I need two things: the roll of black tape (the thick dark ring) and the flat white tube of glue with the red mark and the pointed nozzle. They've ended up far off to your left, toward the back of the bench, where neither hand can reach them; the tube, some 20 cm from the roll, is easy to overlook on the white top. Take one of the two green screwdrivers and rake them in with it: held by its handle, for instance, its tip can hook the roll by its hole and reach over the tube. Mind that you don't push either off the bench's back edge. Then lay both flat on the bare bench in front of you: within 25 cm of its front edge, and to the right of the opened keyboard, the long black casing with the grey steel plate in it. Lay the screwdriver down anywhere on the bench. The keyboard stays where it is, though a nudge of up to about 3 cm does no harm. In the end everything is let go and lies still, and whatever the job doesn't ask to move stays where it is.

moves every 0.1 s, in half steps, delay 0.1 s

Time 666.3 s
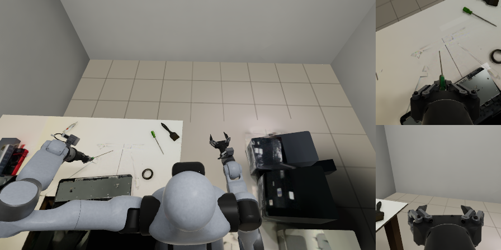C556 R544784428482523596598499518090e568784267 L354768373505595531589510456015e375646279

L443508541507480509490
L443508541507480509490e493508535
L444508544507482509490e498502543
L443510541506482510490
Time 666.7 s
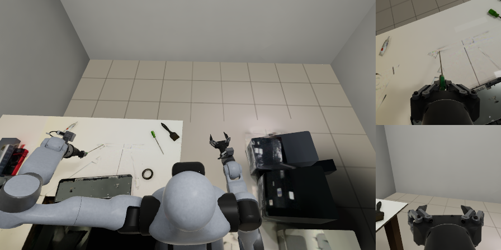C556 R544784428482523596598499518090e568784267 L343770381494593536594517470015e373648285

L444510544506482510490
L448510546505482508490e494514545
L446510547507482509490e501508554
L443512545506484510490
